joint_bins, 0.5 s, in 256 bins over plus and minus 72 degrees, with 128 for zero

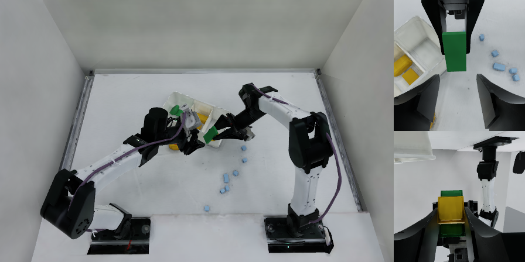R joints 20 116 88 -64 -54 89, 301 -29 158, -29 76 -58, -94 -35 1, 31. L joints -32 77 44 7 36 16, 277 29 179, 32 -89 -34, -94 -34 0, 53. Camera -173 42 969, 52 -1 -86, -1 -100 0

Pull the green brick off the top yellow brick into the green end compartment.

128 128 128 128 128 128 0 125 135 128 137 125 126 147
